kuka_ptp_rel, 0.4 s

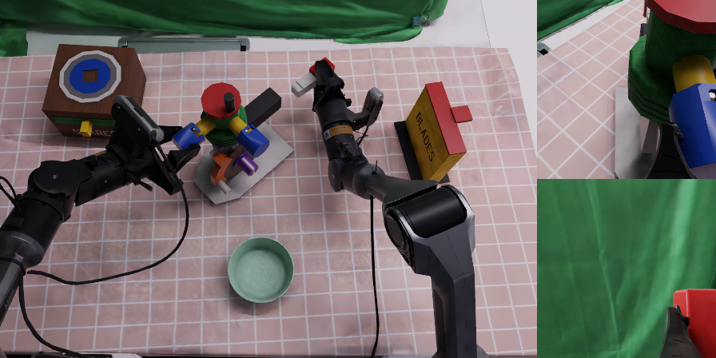R joints 21 130 -70 14 -55 82, 561 -112 100, 98 20 -4, -4 -1 -100, 42. L joints -7 77 -50 -72 37 88, 352 128 213, 58 -65 -49, -74 -68 1, 35. Camera 10 -3 912, 37 -1 -93, 1 -100 1

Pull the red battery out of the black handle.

R: PTP_REL {A1 -0.16, A2 0.16, A3 -0.34, A4 -0.19, A5 0.25, A6 -0.01}
R: GRIP(0.0)
L: PTP_REL {A1 0.09, A2 -0.01, A3 0.01, A4 0.00, A5 0.09, A6 0.05}
L: GRIP(0.0)
